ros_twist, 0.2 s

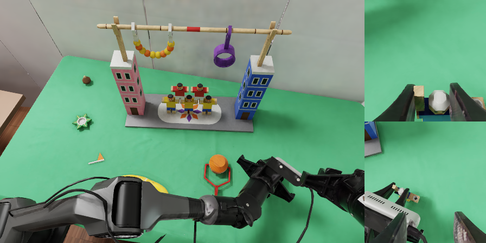R 216 -330 255, 62 -4 -79, -10 -99 -2, 37. L 300 -270 63, 76 -43 -49, -50 -87 -1, 26. Camera 10 -66 724, 49 11 -86, 21 -98 0

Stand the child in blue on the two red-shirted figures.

right_twist: {linear: {x: 0.000, y: 0.000, z: 0.000}, angular: {x: 0.00, y: 0.00, z: 0.00}}
right_gripper: {position: 0.037}
left_twist: {linear: {x: 0.000, y: 0.000, z: 0.058}, angular: {x: 0.00, y: 0.00, z: 0.00}}
left_gripper: {position: 0.000}
